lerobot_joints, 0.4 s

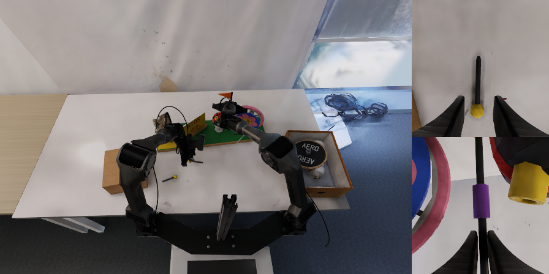R joints 39 123 -96 -67 44 -88, 519 -69 172, 84 -17 -51, 20 98 0, 9. L joints -23 104 -62 -21 50 89, 287 121 57, -4 -26 -96, -99 12 1, 28. Camera -196 46 966, 55 1 -84, 0 -100 -1
{"right_j1.pos": 39.0, "right_j2.pos": 122.9, "right_j3.pos": -96.2, "right_j4.pos": -67.3, "right_j5.pos": 43.9, "right_j6.pos": -88.1, "right_grip.pos": 9, "left_j1.pos": -23.3, "left_j2.pos": 104.0, "left_j3.pos": -61.5, "left_j4.pos": -21.5, "left_j5.pos": 49.8, "left_j6.pos": 89.0, "left_grip.pos": 28}

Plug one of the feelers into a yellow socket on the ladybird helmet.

{"right_j1.pos": 41.1, "right_j2.pos": 119.5, "right_j3.pos": -92.5, "right_j4.pos": -67.4, "right_j5.pos": 45.6, "right_j6.pos": -86.9, "right_grip.pos": 18, "left_j1.pos": -24.9, "left_j2.pos": 108.7, "left_j3.pos": -58.7, "left_j4.pos": -24.4, "left_j5.pos": 42.1, "left_j6.pos": 91.7, "left_grip.pos": 28}
